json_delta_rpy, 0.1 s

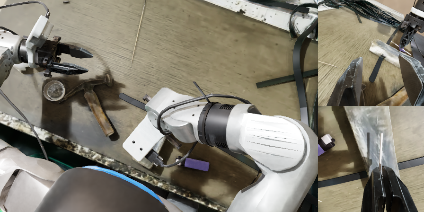R 181 16 72, -9 3 -100, 34 94 0, 2. L 244 217 126, 24 -96 -13, -89 -27 36, 39. Camera 111 -12 675, 19 8 -98, 39 -92 0

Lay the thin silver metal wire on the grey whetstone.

{"right": {"position": {"x": -0.4, "y": -0.1, "z": -0.2}, "grip": 0.00}, "left": {"grip": 0.49}}
